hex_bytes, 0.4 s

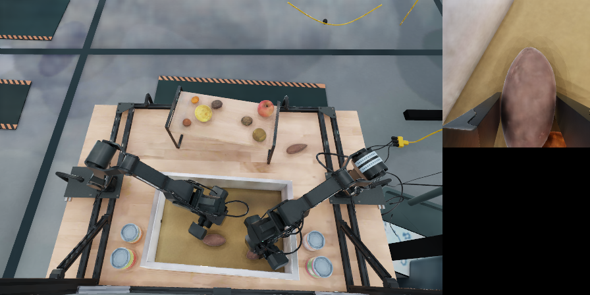R 132 986 85, -27 87 -42, -45 27 85, 39. L -13 988 203, 44 89 -11, 50 -14 86, 23. Camera 1013, 0 89 45, 100 0 0

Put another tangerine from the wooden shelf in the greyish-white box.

7ED7F98088008008008DB8017FE801800800800BED
